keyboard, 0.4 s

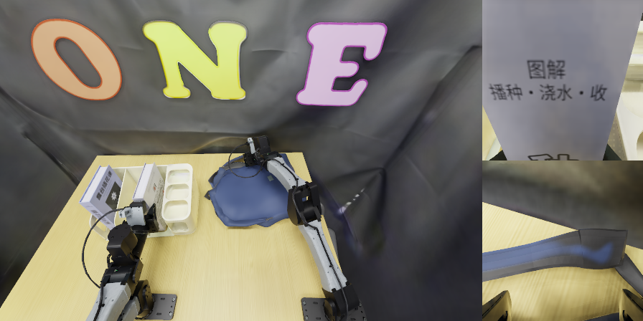R 57 762 722, -27 67 69, 93 0 36, 72. L -341 657 365, -8 18 98, 100 -1 8, 36. Camera 816, 0 74 67, 100 0 0

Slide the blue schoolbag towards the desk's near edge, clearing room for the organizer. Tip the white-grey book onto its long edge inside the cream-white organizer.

R> d2 f6 s11 k3 e1 l1 x1 L> r27 w5 k5 x6
